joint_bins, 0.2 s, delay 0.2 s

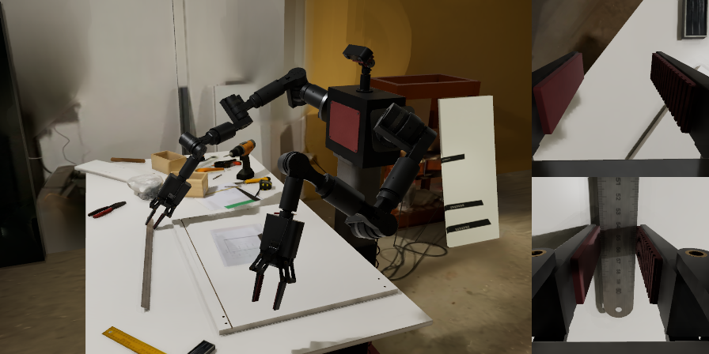R joints -20 82 54 -28 24 58 -41, 784 -148 28, 58 -7 -81, 81 -11 58, 28. L joints 49 64 -103 -83 -12 109 -45, 591 669 147, 34 26 -91, 61 -79 0, 54. Camera 935 1615 851, -32 -88 -34, -94 34 0

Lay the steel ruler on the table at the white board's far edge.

124 124 126 117 129 130 130 132 128 128 128 128 128 128 128 168
